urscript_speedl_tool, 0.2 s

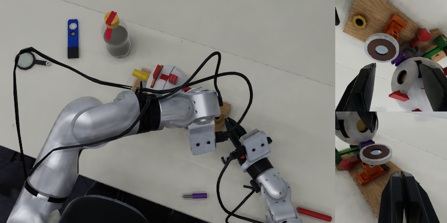R 132 866 205, -47 19 86, 88 3 48, 0. L 47 824 231, -6 97 25, -98 -1 -21, 49. Camera 941, 0 97 26, 100 0 0

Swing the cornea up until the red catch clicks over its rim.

speedl(in_tool([-0.050, -0.051, 0.114, 0.35, 0.05, -0.07]), a=5) # right
rq_move(255) # right
speedl(in_tool([0.014, 0.092, -0.020, 0.14, 0.25, -0.43]), a=5) # left
rq_move(102) # left
